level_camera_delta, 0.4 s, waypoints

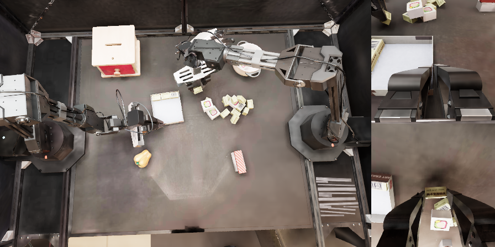R 44 884 334, 6 98 -16, 93 0 38, 31. L -88 890 196, 89 43 14, 15 -1 -99, 1. Camera 917, 0 98 22, 100 0 0

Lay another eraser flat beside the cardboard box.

R496507499499500499489 L500500500500500500499
